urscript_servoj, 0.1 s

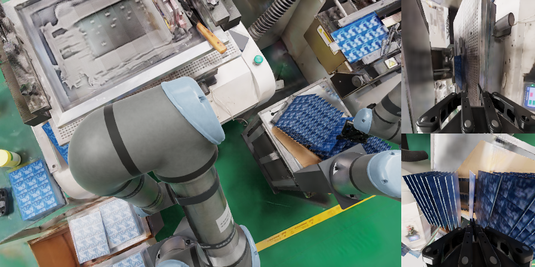R joints -136 -149 -149 9 113 9, 113 -464 -230, 7 49 -87, -85 -43 -31, 2. L joints -93 -134 -149 75 95 87, 482 173 50, 88 5 -47, -47 -2 -88, 27. Camera 183 153 858, 17 -8 -98, -42 -91 0
servoj([-2.3807, -2.6032, -2.6053, 0.1567, 1.9704, 0.1492]) # right
rq_move(249) # right
servoj([-1.6172, -2.3332, -2.6071, 1.3156, 1.6573, 1.5270]) # left
rq_move(177) # left

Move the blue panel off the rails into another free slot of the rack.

servoj([-2.3769, -2.6121, -2.6018, 0.1631, 1.9720, 0.1530]) # right
rq_move(255) # right
